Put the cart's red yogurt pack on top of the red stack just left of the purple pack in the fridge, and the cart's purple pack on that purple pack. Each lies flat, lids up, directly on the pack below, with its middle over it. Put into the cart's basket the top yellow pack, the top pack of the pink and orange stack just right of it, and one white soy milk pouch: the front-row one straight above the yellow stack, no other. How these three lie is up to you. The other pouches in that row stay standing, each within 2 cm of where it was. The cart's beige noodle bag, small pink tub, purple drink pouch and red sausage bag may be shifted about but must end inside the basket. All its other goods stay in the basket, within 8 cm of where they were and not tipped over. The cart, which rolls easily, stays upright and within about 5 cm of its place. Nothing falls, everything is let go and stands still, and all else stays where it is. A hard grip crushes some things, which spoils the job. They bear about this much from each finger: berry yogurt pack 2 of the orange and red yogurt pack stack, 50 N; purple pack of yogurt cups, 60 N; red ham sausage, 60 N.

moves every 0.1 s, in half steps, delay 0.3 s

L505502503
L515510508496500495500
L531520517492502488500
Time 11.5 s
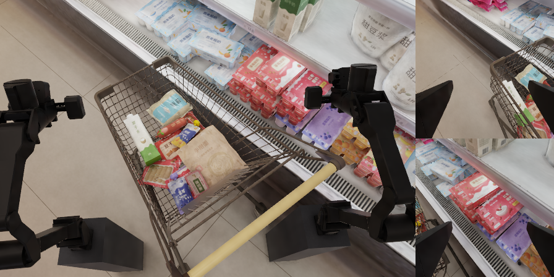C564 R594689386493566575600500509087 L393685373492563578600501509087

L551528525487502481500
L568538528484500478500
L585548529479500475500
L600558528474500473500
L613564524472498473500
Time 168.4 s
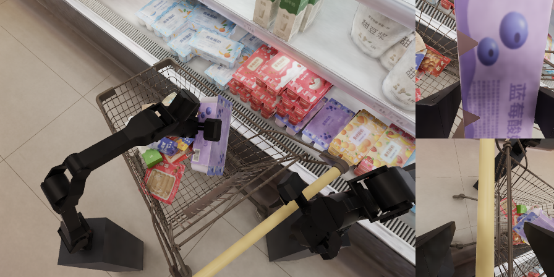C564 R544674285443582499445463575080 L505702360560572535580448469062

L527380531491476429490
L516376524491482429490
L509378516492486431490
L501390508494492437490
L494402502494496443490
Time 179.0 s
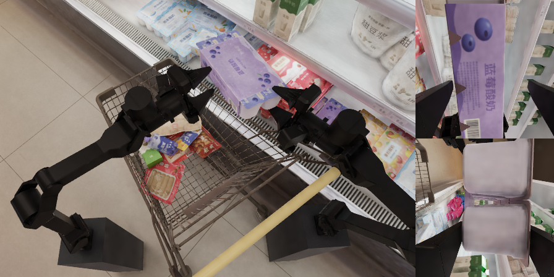C564 R541653358428500569506400507059 L506650365581490558490401497087

L497520499496500506500
L496518499
L496518499
L500518500
L503518501
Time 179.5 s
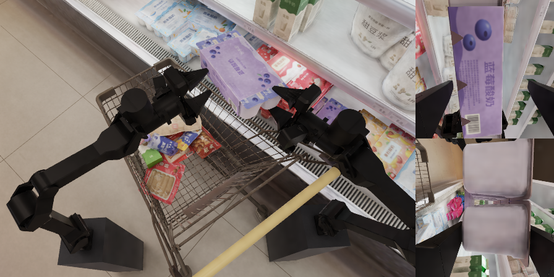C564 R541653358428500569506400507059 L504650364581491558491400497087

L503516503
L503518503
L503518503
L504518505
L503512503
L503508501
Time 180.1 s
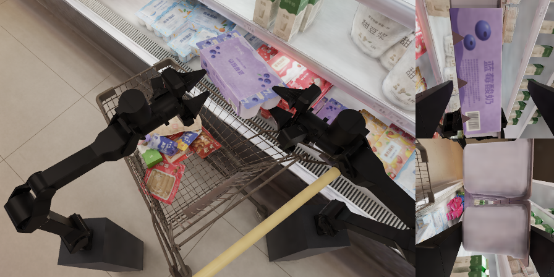C564 R541653358428500569506400507059 L503650364581491558491400498087

hold
hold
hold
hold
R506502504499502498490
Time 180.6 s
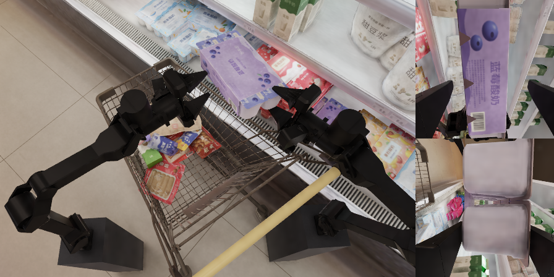C564 R541653358428500569506400507059 L503652364581493558492400499087

R519514519494508494490
R540528537489518487490
R564544553484526482490
R585558558476532478490
R605564556469536477490
R621568547465540478490
R633572532462542481490
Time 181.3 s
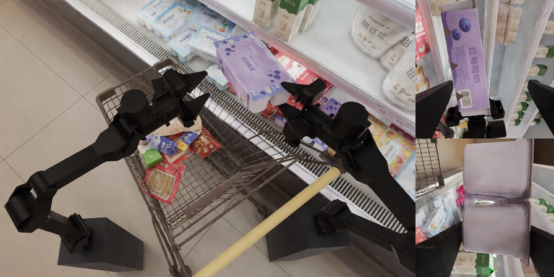C564 R552660366439513578498401515059 L503652364581493558492400499087

R640572515459542484490
R635568495458542488490
R623564478458540495490
R608554464462536500490
R589546458465532503490
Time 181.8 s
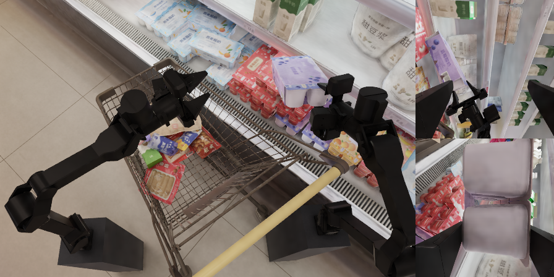C564 R584677373474548584493412548059 L503652364581493558492400499087

R568536458472526505490
R548526465478518505490
R527516479487510504490
R508506491494504502490
hold
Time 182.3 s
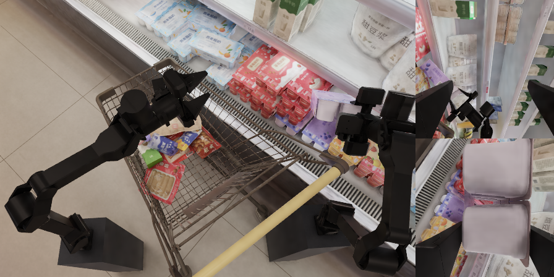C564 R608688364497570571511430570059 L503652364581493558492400499087

hold
hold
hold
hold
hold
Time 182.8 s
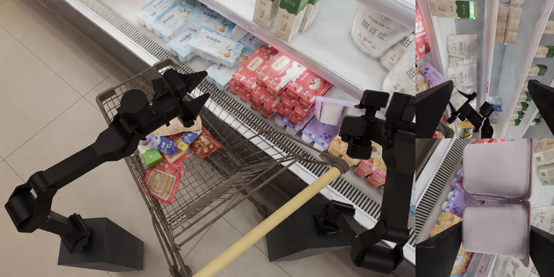C564 R610689362498573569513432572059 L503652364581493558492400499087

hold
R525528494493512504490
R570578475484538509490
R579594464480544511490
R545554477487526506490
R510512492498506501490
R496496501
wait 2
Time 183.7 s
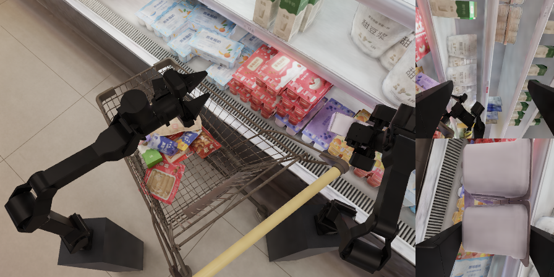C564 R622702357509580559534441574059 L503652364581493558492400499087

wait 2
R501500504
R504506511502502499490
R507514521506502498490
R510524530508502497490
R513530540509502497490
R513536544511502496490
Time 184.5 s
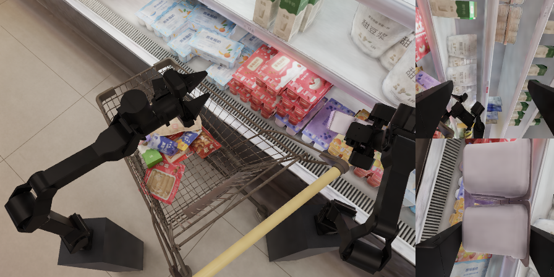C564 R622703358509578561533439572059 L503652364581493558492400499087

R511538547513502496490
R511542545515504495490
R507542542517504494490
R504542539517504494490
R501540534516504497490
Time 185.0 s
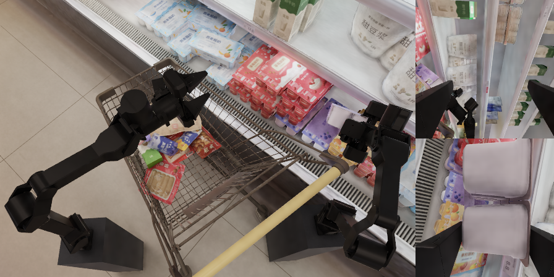C564 R625711368513572568532432566059 L503652364581493558492400499087

R499538528516502497490
R496534520516502497490
R494530515516502497490
R493524511514502498490
R494520508510502499490
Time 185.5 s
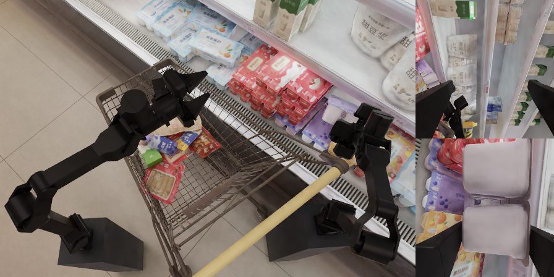C564 R625722377517562577531423555059 L503652364581493558492400499087

R497512505508502499490
R498506501506502500490
hold
hold
R501496502
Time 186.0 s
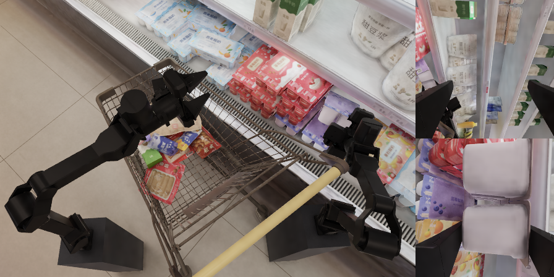C564 R624728379519554582531418547059 L503652364581493558492400499087

R501496502
hold
hold
hold
hold
hold
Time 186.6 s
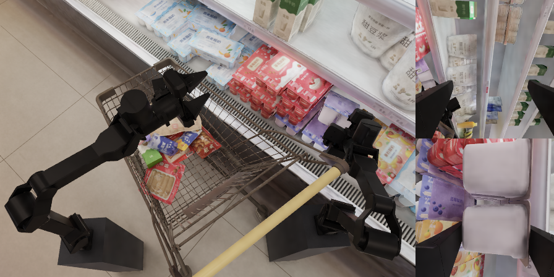C564 R624728379519553582531417547059 L503652364581493558492400499087

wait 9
R503508508
R508516516500504500490
R509520520
R509522520501504497490
R511522520501506497490
R508524518
R509522520502504499490
R507516515
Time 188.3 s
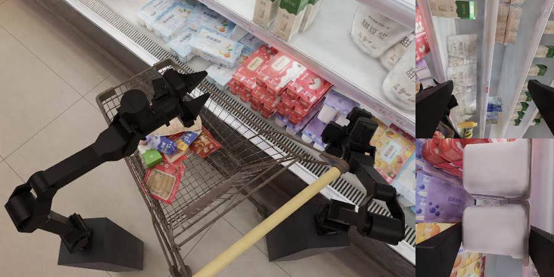C564 R626732383522553582531416545059 L503652364581493558492400499087

R505516515500504500490
R506518517499506498490
R506522519499508498490
R506522519502506499490
R509522520502506499490
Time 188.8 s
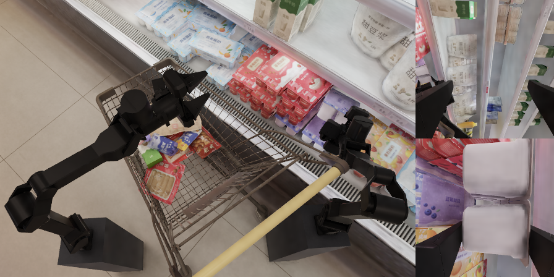C564 R627737387525552582532416544059 L503652364581493558492400499087

R508520518502506499490
R508520516500506500490
R504516513499504498490
R504514511501504497490
R505516509
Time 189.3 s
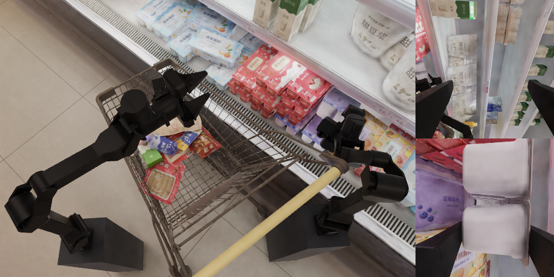C564 R629742392530551581534415541059 L503652364581493558492400499087

R505516509500504500490
R505514509
R504514507
R503512508500502500490
R504510505
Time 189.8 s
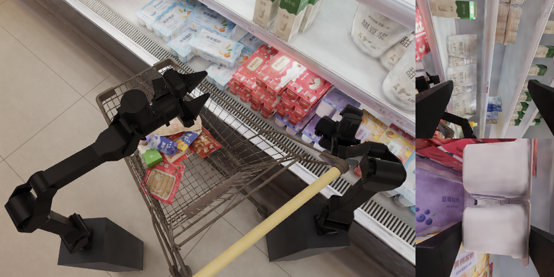C564 R630746394532550580534415540059 L503652364581493558492400499087

R503510503
R501508504500502500490
R504508505
R502508506
R503508503500502500490
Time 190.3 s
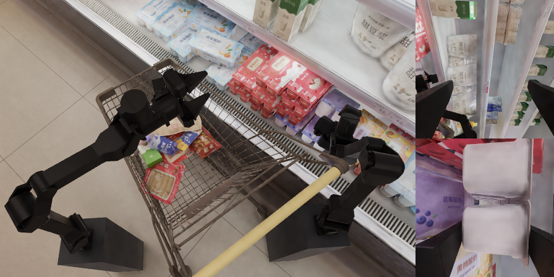C564 R630749396533551579535415540059 L503652364581493558492400499087

R503508503
R503510503502502499490
R501510504
R501510502500502500490
R503510501
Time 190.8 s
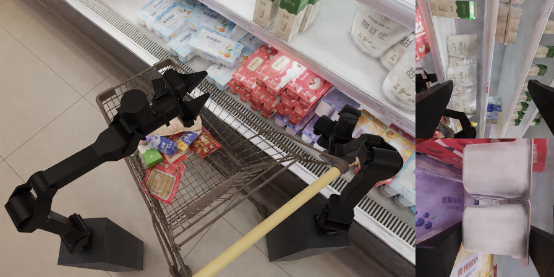C564 R631750397535550580535414538059 L503652364581493558492400499087

R501512502
R500512500
R499508498
R501508496
R499508496
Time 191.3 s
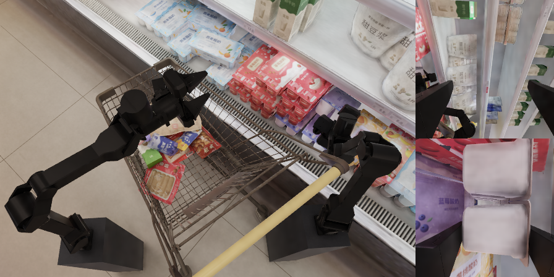C564 R632751398536548580535413536059 L503652364581493558492400499087

R499508496
R499506496
R501506497
R499504498
R499504498
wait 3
R501500497495502504520
R503498497490502508520
R501512496490502509526
R497520497492500507508
R493524498496500506500
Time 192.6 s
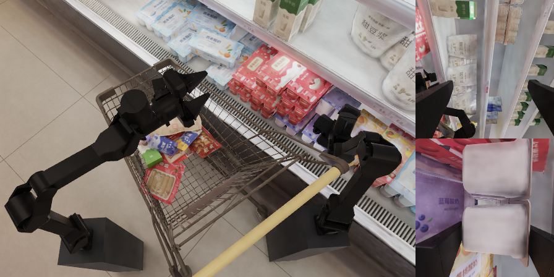C564 R632751398536550579536415538069 L503652364581493558492400499087

R492526496496500506500
R492528494494500506500
R495520497496500506500
R493520498
R491520497
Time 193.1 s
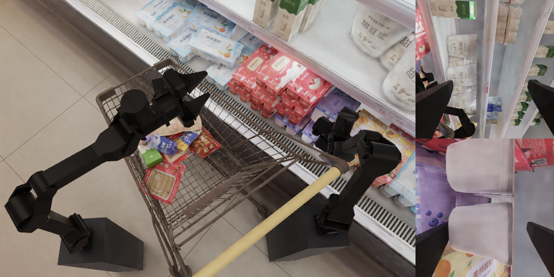C564 R631757396533558575542420543087 L503652364581493558492400499087

R490524495
R490526495
R490528495
R492522496
R492522494
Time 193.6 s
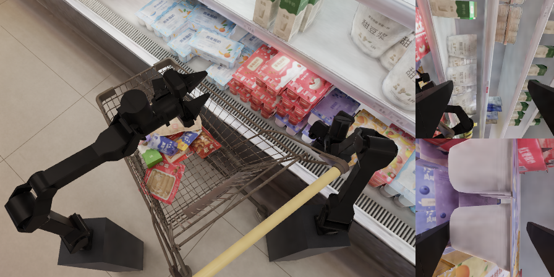C564 R628764395531560574544422545087 L503652364581493558492400499087

R491522492
R491526490
R491526490
R491524490
R491518490
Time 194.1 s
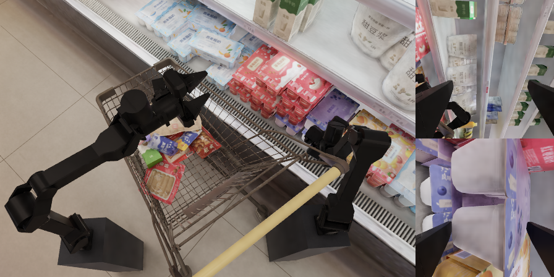C564 R626770393531560574543422545087 L503652364581493558492400499087

R491514490
R485508486
R481504481
R480502479
R484502482
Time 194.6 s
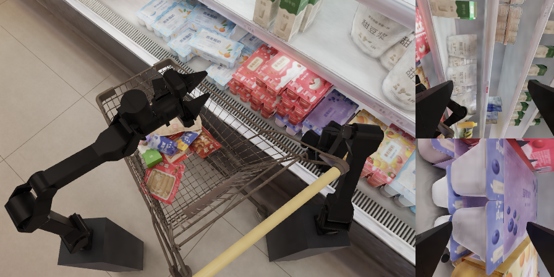C564 R623774391532559575543421544087 L503652364581493558492400499087

R489502487
R496498487498496501500
R499496484498490501500
R499494484498488501500
R498496486499490498500
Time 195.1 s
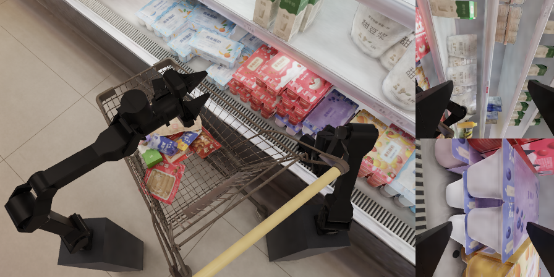C564 R620774387532559575543421544087 L503652364581493558492400499087

R498498488499492498500
R500498487499492498500
R499498490498494501500
R499498492500494500500
R499496492500494500500
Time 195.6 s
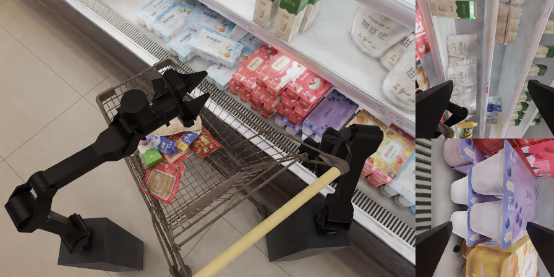C564 R620773383526559576540421547087 L503652364581493558492400499087

R501498491500494500500
R499498490497494499500
R499498490499494498500
R499498490500494500500
R499498492500492500500
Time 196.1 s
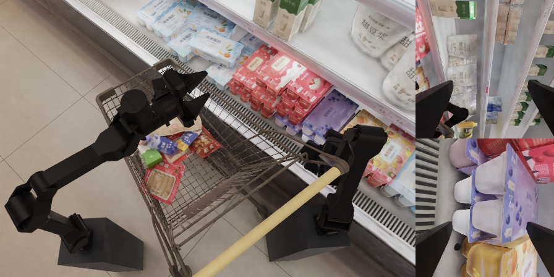C564 R619772382522559578538422549087 L503652364581493558492400499087

R501498491498494501500
R499498490499494498500
R499498490499494498500
R498500494
hold
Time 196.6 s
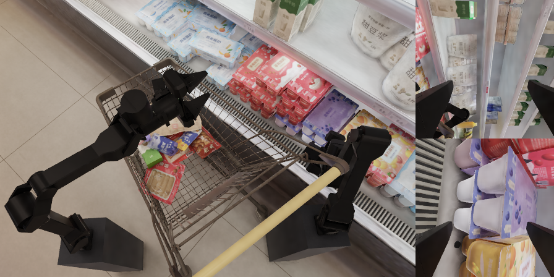C564 R619771380518559579535422551087 L503652364581493558492400499087

hold
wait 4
R503496501501502504500
R506490504506506513500
R511482509513512525500
R515472514518518536500
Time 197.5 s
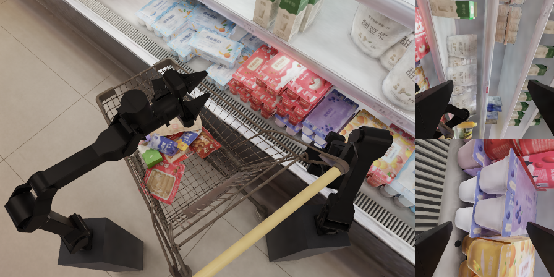C564 R619771379516559579533422552087 L503652364581493558492400499087

R520464515521522544500
R524458515522522547500
R523456513523520551500
R523454511523520549500
R521458508519518546500
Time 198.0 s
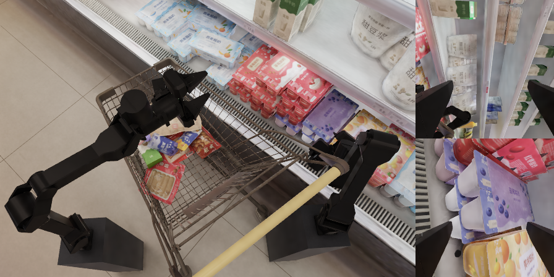C564 R623765381513553584560429536087 L503652364581493558492400499087

R519462506517514539500
R516470503514510531500
R509482501508506518500
R504492501504502507500
hold
